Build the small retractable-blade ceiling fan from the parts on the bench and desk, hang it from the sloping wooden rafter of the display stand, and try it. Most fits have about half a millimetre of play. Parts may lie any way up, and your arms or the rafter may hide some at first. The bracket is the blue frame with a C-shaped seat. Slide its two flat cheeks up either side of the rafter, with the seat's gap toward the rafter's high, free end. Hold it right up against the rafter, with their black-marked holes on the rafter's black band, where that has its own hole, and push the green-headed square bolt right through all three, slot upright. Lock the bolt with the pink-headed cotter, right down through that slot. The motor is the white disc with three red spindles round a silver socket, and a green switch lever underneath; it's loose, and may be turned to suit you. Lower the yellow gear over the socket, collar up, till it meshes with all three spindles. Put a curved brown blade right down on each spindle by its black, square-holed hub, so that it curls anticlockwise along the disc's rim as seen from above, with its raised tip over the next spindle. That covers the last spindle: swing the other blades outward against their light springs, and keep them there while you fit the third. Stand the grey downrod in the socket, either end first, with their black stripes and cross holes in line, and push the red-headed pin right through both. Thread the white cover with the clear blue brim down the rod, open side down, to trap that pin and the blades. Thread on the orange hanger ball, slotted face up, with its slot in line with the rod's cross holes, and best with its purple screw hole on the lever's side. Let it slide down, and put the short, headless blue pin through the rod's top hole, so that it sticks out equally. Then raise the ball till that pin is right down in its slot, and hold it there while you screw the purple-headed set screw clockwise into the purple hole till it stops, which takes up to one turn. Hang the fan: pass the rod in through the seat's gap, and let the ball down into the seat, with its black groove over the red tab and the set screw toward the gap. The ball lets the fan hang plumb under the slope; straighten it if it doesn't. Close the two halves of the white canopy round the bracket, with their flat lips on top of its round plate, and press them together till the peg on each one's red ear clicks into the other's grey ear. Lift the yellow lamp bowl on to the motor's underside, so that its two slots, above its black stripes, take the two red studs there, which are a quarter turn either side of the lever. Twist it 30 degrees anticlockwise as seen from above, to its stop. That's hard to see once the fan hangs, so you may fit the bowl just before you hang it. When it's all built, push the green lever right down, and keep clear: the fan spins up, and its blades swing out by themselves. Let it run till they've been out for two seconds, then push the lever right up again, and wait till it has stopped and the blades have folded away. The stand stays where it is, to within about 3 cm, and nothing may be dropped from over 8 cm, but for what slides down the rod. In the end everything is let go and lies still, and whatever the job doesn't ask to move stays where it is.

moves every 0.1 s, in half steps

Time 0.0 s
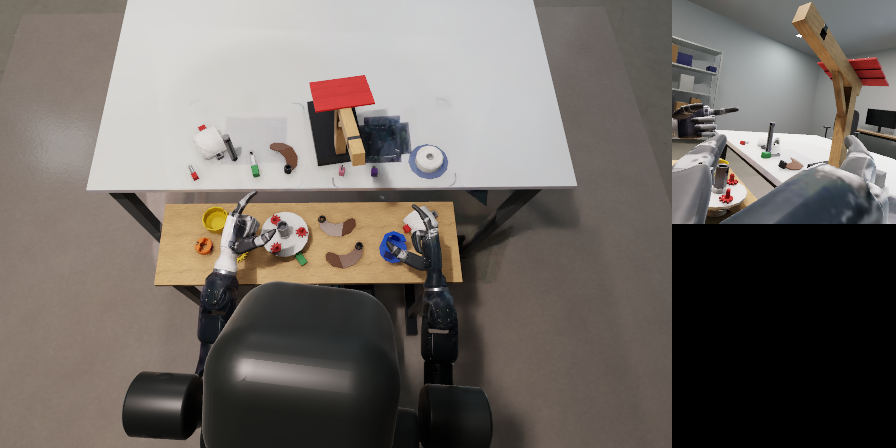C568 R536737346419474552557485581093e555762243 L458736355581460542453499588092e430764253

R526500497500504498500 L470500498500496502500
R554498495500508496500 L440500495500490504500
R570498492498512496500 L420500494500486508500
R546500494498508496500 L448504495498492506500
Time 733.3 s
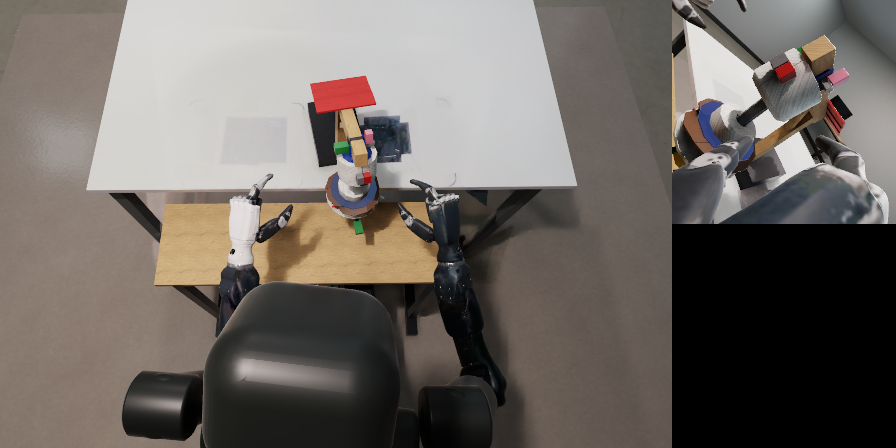C568 R536712354426507567538423550048e577754259 L468714356569504572453426548074e441763260

R507532484487502525490 L406528497489490477500
R503534484487502525500 L408530499489490481500
R499536486487502525490 L406532499489490481500
R495538486487500525489 L402532499489490479500
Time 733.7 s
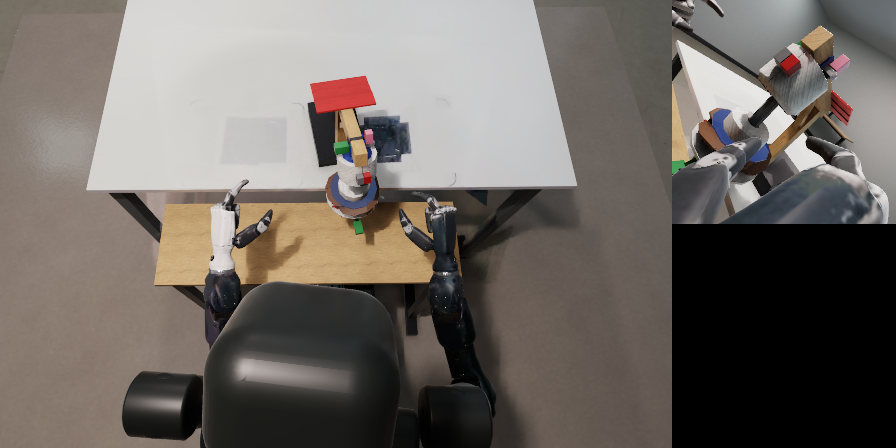C568 R537717351426500567550434556033e572757253 L455717355569496572441438553074e437764255

R495540486487500525500 L402534499487490481500
R491542486487502523490 L404534497487492483500
R487542487489502523490 L402534495489492483500
R483544487489500525500 L402536495489492483500
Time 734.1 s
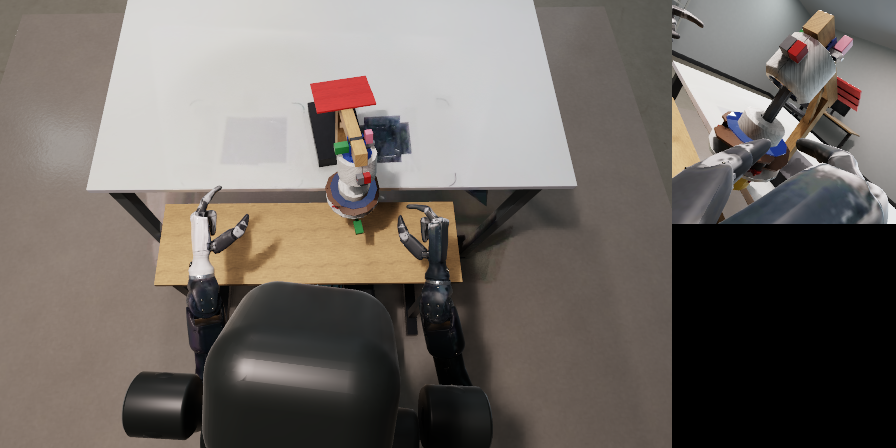C568 R536725349427494568560447560020e565759248 L441722354568488572432452556074e432764251

R489530491491500517500 L428528498489492491500
R485530491491500517491 L428526498490492493500
R481536491491500521491 L418526496491494484500
R476546491489500525500 L404534495489492485500
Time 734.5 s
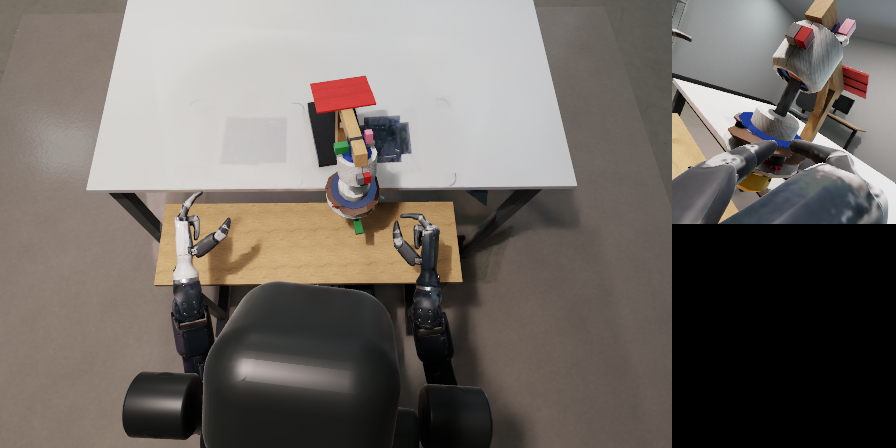C568 R533731348428490569566459563010e560761244 L429726353567483573427464558074e428764249

R482532493491500517500 L428526496492492492500
R480532493491502517492 L428522494492494492500
R474538493491502521492 L417522492491496488500
R468548492489500525500 L403528493489492489500
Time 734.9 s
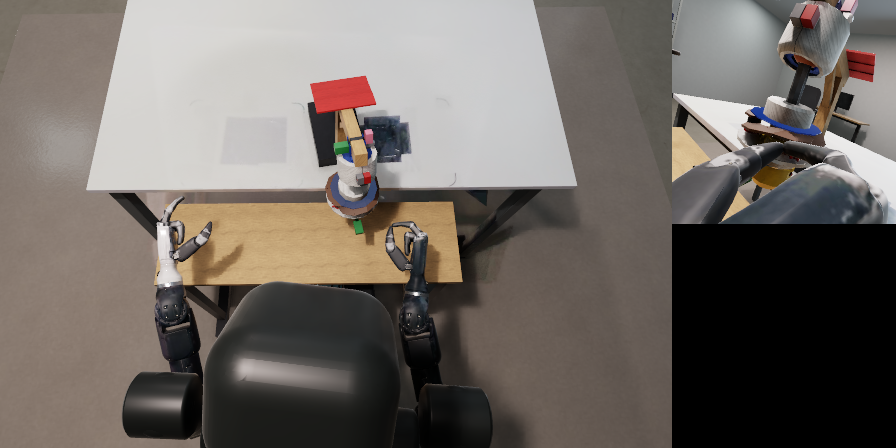C568 R529738347430485570571472565000e553762241 L418730352565479573424474560074e423763247

R476532493493500516500 L428522494492492494500
R474532495493500516500 L430520494494494496500
R468536498491500521500 L419520492496496492500
R460544498487500525500 L405524491492494492500
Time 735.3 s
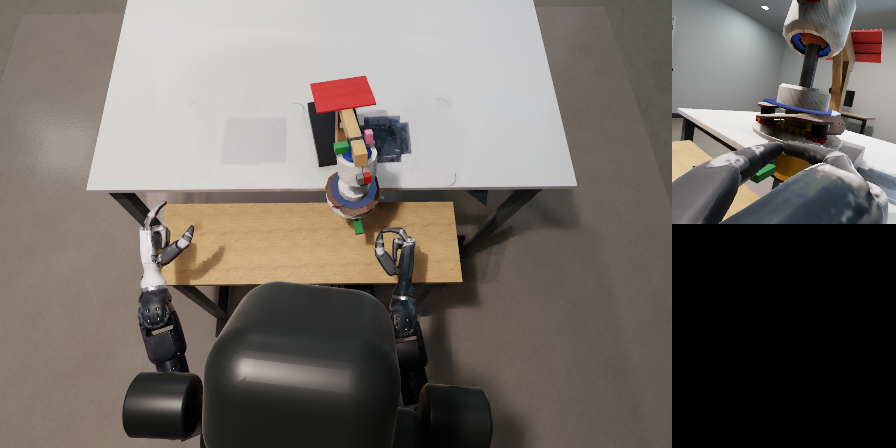C568 R524745347432481571573485566000e546762239 L407734351564476573423482561074e418762246

R470528500493502516500 L427518492494494496500
R466520508495502516500 L458508494496494502500
R463514514495500516500 L478502497496494504500
R459512516495500516500 L482500499498496502500
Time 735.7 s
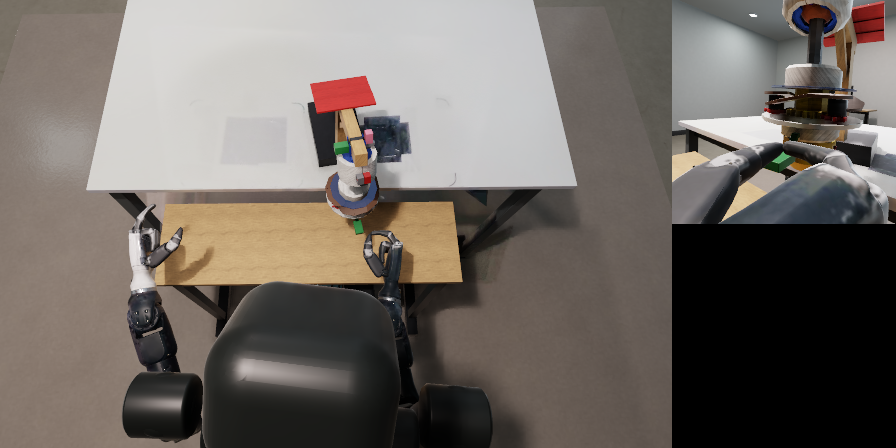C568 R519751348435478572575497566000e539762240 L402736350563477574422484561074e415761246

R465504514497500514500 L482502499
R478498509498500508500e499500514 L482502499498496502500
R485492511e509502518 L482500497498496502500
R487492513 L486500499
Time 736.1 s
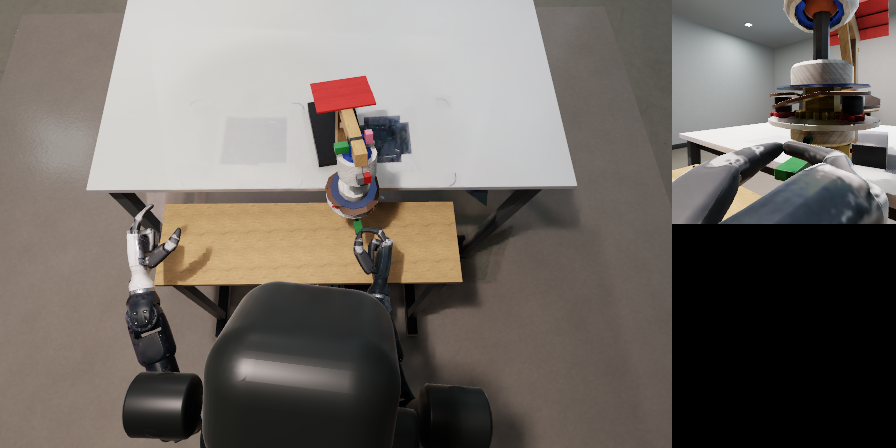C568 R514750350436475573575502566000e537763242 L401735350562477575422483560074e415761246

R491494515 L492500500
R489494513 L496502500
R487494513
R487494513e511502521
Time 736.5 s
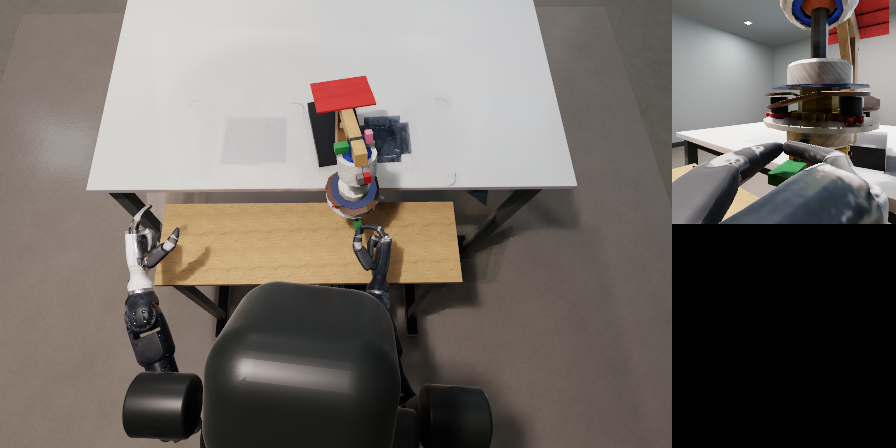C568 R513750352436476573575502566000e537763244 L400735350562477575421484560074e414761246

R487494513e515502521
R490494509
R502496504
hold
